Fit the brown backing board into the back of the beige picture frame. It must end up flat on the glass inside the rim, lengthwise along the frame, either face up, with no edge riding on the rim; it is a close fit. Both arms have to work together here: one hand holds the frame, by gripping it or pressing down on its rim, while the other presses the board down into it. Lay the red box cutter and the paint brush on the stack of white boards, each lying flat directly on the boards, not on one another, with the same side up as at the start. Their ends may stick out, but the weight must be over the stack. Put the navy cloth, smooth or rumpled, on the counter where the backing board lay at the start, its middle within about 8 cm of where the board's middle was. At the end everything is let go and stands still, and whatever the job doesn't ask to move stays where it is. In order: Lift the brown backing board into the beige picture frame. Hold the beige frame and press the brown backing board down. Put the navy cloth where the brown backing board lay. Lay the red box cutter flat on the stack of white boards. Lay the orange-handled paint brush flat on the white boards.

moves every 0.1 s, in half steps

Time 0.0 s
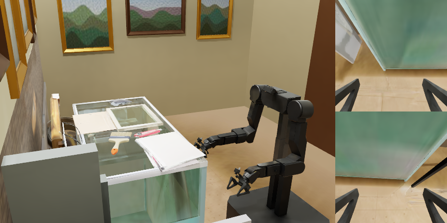C520 R550775774419554479466486593099e657749822 L597771648424552460461513591099e709750686

R497474497502500494500 L497476497501500496500 B500500499
R491446494504500491500 L494454498506500491500
R480394486500500494500 L482408491506500496500
R469362479500500494500 L474378483506502496500
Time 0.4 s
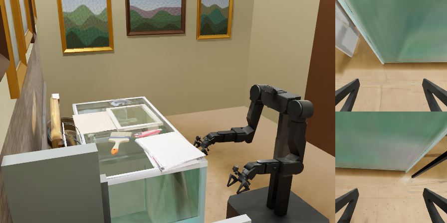C520 R551769774428567482465487593099e653749820 L597765649430562464463511592099e705749684

R466348478500498496500 L478366474504500495500
R468354483500498494500 L482366474502500494500
R469360490503500493500 L483370478505500493500
R469360490505502493500 L483372478505500493500
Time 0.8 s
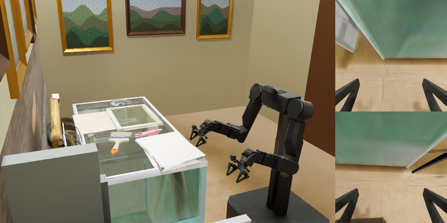C520 R548745770437576484464490593099e637743817 L594743645438571468463509592099e694744674

R472360489503500493500 L482372476505500493500
R473362487504500491500 L483374476505500491500
R474366490504500491500 L485376477505500491500
R473374526530498488500e293168683 L485378477504498491500
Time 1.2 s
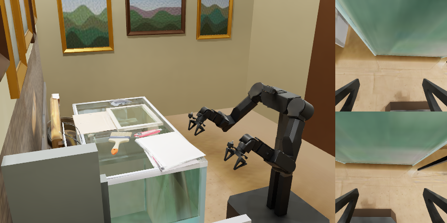C520 R544722764446582479463499593099e609718828 L590721644442579479463498593099e682727656

R477372521526502484500e349178595 L508386447482500476500
R481368510522502483500e401214534 L496382466491502479500e484254365
R472366513520504486500e445260504 L486390486499504485500
R463374513514506491500 L489400485502502484500
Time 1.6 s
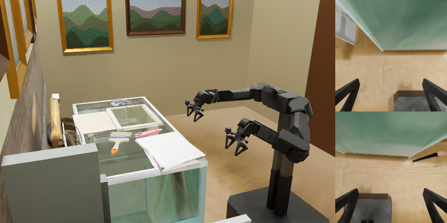C520 R542695762459590487460496592099e590666836 L588698641452585480466503594099e680680627

R469394507510506485500 L492402471505496482500e484330481
R471398504508506484500 L493390458500494483500
R467380498509508488500 L490386460501494486500
R469376490507506488500e529340443 L491398469507494483500
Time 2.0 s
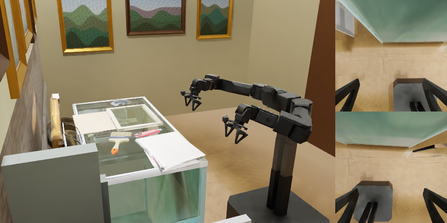C520 R540675760475596491460498592099e591636830 L587678637464592485466502594099e678649626

R467380496510506487500 L489396468504494484500
R462378504509510488500 L484390470503496486500
R463380501507512488500 L479390481504496484500
R460376504508510490500 L480390479504494484500e468352593
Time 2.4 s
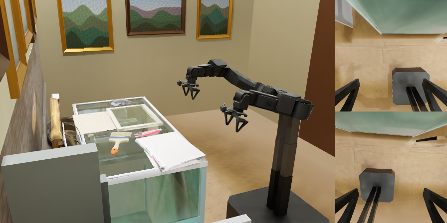C520 R538654756492599493458503591099e600609813 L586658634476597493466498594099e676623635

R458410507507512498500 L484388470501494486500
R456448524509516510500 L489426468494492493500
R480488518500508500500 L493470474492490499500
R487504516
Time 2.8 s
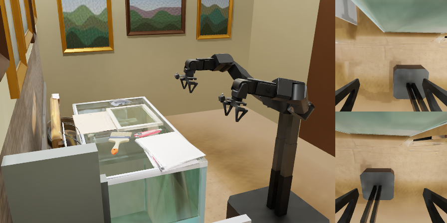C520 R534644755489599497462499592099e607599798 L584645630479597490463502593099e672607647

R490498513503502497500 L499506504e497492486
R490500513504502495500e487482501 L499506502e498490482
R493498512502502494500e487478501 L502502505505504498500e499482485
R493482512e492470503 L502486507e503468493
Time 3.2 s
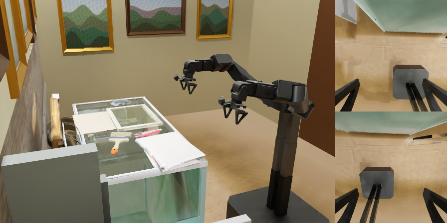C520 R534646755491600498462498593099e606599798 L584648629479597490462501593099e672608645

R495470513e496464505 L502482507e500466496
R495470513e496466505 L503486508e500466496
R495470513e496466505 L505488504e500468494
R495464513e500468506 L506488502e500474494
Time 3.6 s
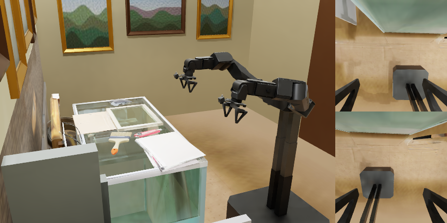C520 R534643755491600498462498593099e606596798 L584647630479597490463501593099e672605645

R491466507497502501500e497470501 L501450498506502490500e483460517
R491472507498502499500e496472500 L499452497504500491500e481462516
R492478510e494474500 L486456486497494503500e486468508
R492484510501504498500e492476499 L491476507e494474498
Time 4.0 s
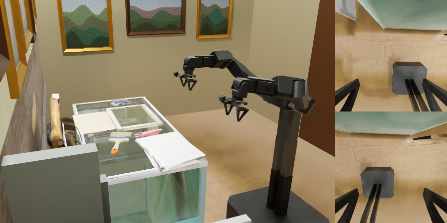C520 R533639755491600498462499593099e606593798 L585643628483598493462500593099e671602646

R493490508e490478498 L494484510e495478496
R493494508501502496500e489480500 L495492509e494480493
R495494509502500494500e489480500 L496496511e493480495
R495494509e489480500 L497494507e496478494
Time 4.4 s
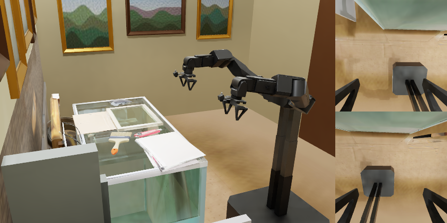C520 R533640755493600498462499593099e605591797 L584643629483598492463501593099e670600645

R495490509e491478501 L500488504e498476495
R495488509503502497500e492478499 L500486500e501476492
R495492509e490478498 L503490499
R495490509e491478501 L503494497e501478492
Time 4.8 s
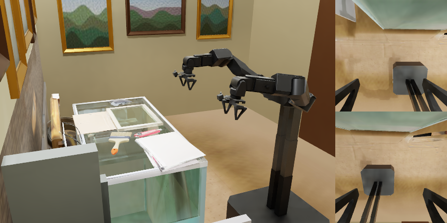C520 R533639755495600499463499593099e604589797 L583642630483598492464501593099e670598645

R496482509e495474502 L504490495e503476493
R495476507e497472503 L506488496e503476493
R495476509e497472503 L505492498e501476492
R497472507e499474502 L503494497e500480496
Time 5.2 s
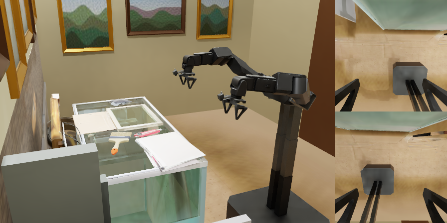C520 R533636755495600499463499593099e603587797 L584642629482598492464501593099e670596644

R495488502499502497500e494482498 L499468497502500494500e488472508
R494492504 L499466497
R493498508501502496500 L487470489498494506500
R493502508e488484498 L489484502e496480494
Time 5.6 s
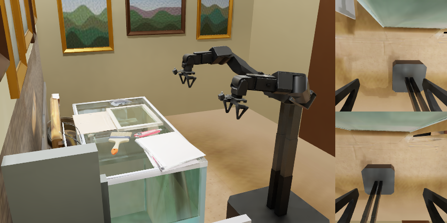C520 R533636755496600499463499593099e603585797 L584640627485599494462500593099e670595644

R493498506502502494500e486480497 L495480507e497476492
R495482507e492472499 L494482510e495472496
R495470509e496466500 L495478507e498466499
R495468509e497464501 L497476501e499466497
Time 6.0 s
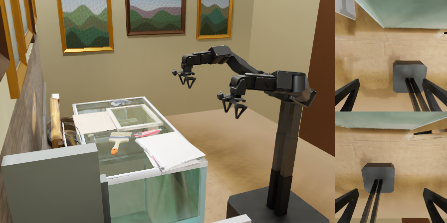C520 R533636755497600500463499593099e602584796 L583640629484599493463501593099e669593643

R495468509e497466501 L499480502e500468496
R495462507e501466503 L500486500e499472497
R492478503e495474496 L498462495504500495500e491466507
R492482505e493478497 L500458496502500494500e492468505
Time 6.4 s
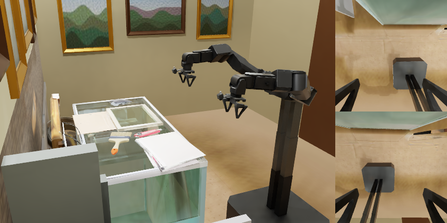C520 R533633755497600500463499593099e602581796 L585639629488599496464500593099e669591643

R493488506501502496500e491480496 L489460489499494504500e495470502
R493492506 L489476500e496472499
R494492504e491482496 L493484502e496476499
R496486505501500496500e493478497 L493482502e496472499
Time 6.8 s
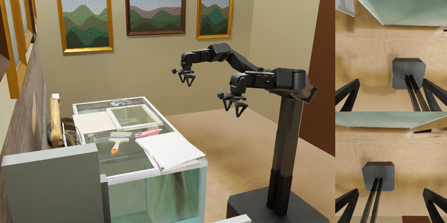C520 R532633755499600500463500593099e601580796 L584637628487599495463500593099e668589642

R496480505 L493480502e498470499
R494480504e494474498 L495484507e496470499
R494474504e496472499 L495484507e498470499
R494472504e498470499 L497482503e499470497
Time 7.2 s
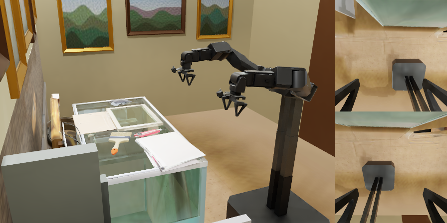C520 R532631756500600500463500593099e600577796 L583637628486599495463500593099e668587642

R496470505e500472500 L500484500e500476500
R497476503e500478500 L500486500e500478500
R497482503e500484500 L501486498e502484501
R497488503 L501488498
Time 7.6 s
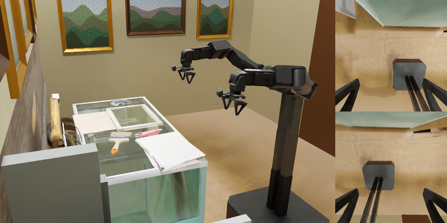C520 R532628756500600500463500593099e600575796 L583636629487599494463500593099e668585642

R497494503 L499492497
R497498503 L496494499
R497498503 L497494497
R497498503 L496494499
R497496503 L496494499
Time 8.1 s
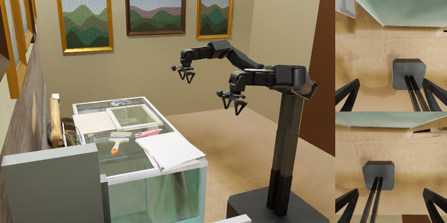C520 R532628756500600500464500593099e600574796 L583636629487599495463500593099e667584642

L498496499
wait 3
B505498500
B510497499
B514495500
B518494500
B519493500
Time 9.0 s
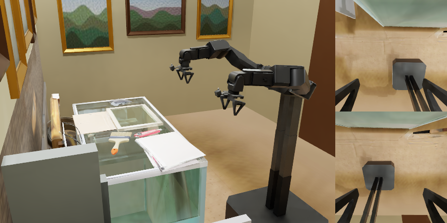C520 R529628755500600500464500593099e597574795 L580636628487599495463500593099e665584642

B519493500
B519493499
B519493499
B519492500
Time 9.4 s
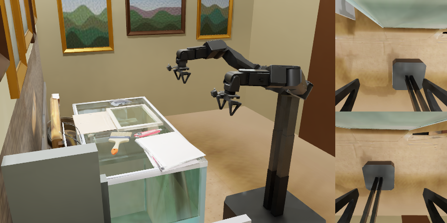C520 R524628755500600500464500593099e593574795 L575636628487599495463500593099e660584641

B519492500
B519492500
B519493500
B519493500
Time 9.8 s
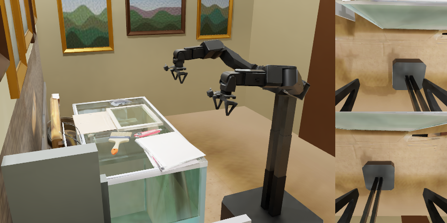C520 R519628755500600500464500593099e588574795 L570636628487599495463500593099e655584641

B519493499
B519493500
B519492500
B519492500
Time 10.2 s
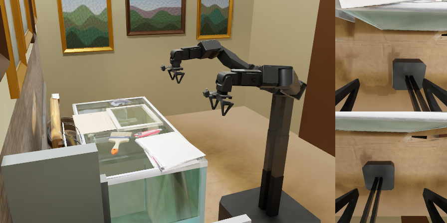C520 R514628755500600500464500593099e583574794 L566636627487599495463500593099e650584641

B519492500
B519492500
B519493499
B519493499
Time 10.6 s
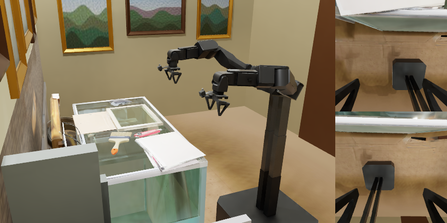C520 R509628754500600500464500593099e578574794 L561636627487599495463500593099e645584641

B519493500
B519493500
B519492500
B518492500
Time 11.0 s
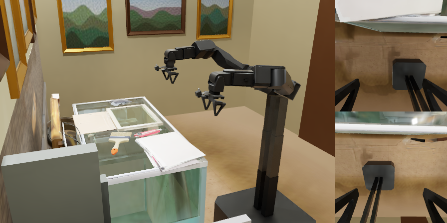C520 R504628754500600500464500593099e573574794 L556636627487599495463500593099e640584640

B518492500
B519493500
B519493499
B519493499
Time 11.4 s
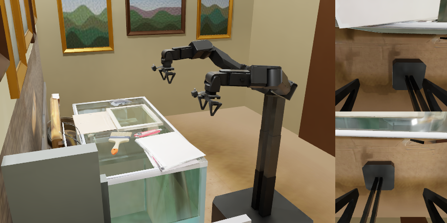C520 R500628754500600500464500593099e569574794 L552636627487599495463500593099e636584640

B519493500
B519492500
B519492500
B519492500
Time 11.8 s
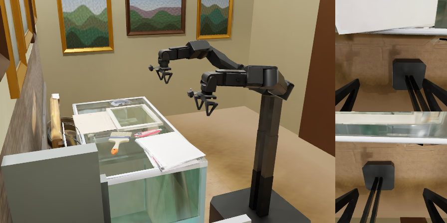C520 R494628754500600500464500593099e563574794 L546636626487599495463500593099e631584640

B519493500
B519493500
B519493499
B519493499
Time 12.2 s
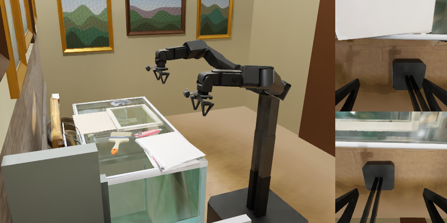C520 R490628754500600500464500593099e558574793 L541636626487599495463500593099e626584640

B519492500
B519492500
B519492499
B519492500
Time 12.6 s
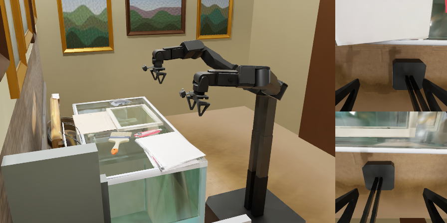C520 R485628753500600500464500593099e553574793 L536636626487599495463500593099e621584640

B519493500
B519493499
B519493499
B518493500
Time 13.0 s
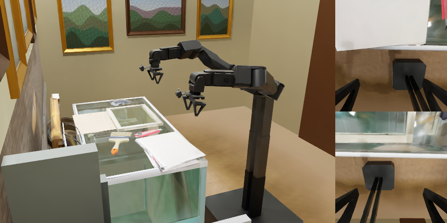C520 R480628753500600500464500593099e549574793 L531636626487599495463500593099e616584639

B518492500
B518492500
B519492499
B519493499
